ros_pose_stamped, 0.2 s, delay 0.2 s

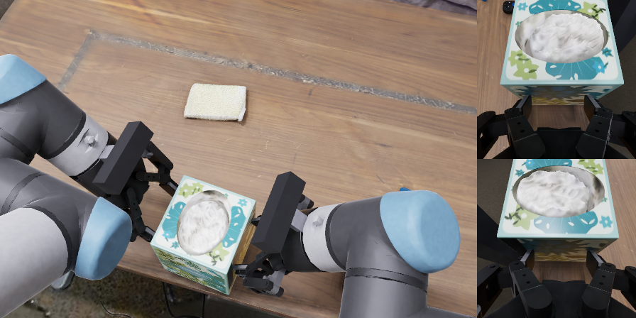R 353 35 119, 6 57 -82, 99 -11 -1, 65. L 368 174 117, -7 -57 -82, -99 11 1, 65. Camera 150 -2 759, 46 13 -88, 26 -97 0
right_pose: {position: {x: 0.3525, y: 0.0352, z: 0.1187}, orientation: {x: -0.713, y: -0.634, z: -0.222, w: 0.201}}
right_gripper: {position: 0.0652}
left_pose: {position: {x: 0.3676, y: 0.1745, z: 0.1170}, orientation: {x: 0.637, y: -0.710, z: 0.199, w: 0.227}}
left_gripper: {position: 0.0650}

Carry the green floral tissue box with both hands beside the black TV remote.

right_pose: {position: {x: 0.3669, y: 0.0126, z: 0.1186}, orientation: {x: -0.713, y: -0.635, z: -0.222, w: 0.200}}
left_pose: {position: {x: 0.3820, y: 0.1494, z: 0.1181}, orientation: {x: 0.637, y: -0.709, z: 0.199, w: 0.227}}
